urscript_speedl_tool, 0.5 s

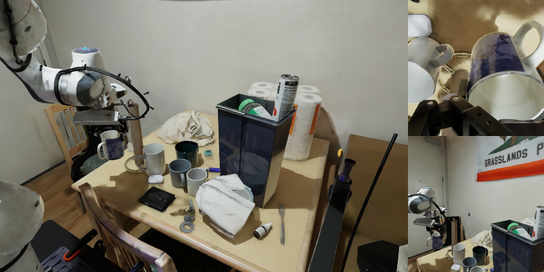R -346 463 799, -2 98 20, -100 -1 -5, 79. Camera 664, 0 49 87, 100 0 0

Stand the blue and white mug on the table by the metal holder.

speedl(in_tool([0.027, 0.032, 0.126, 0.02, -0.05, 0.04]), a=5)
rq_move(82)
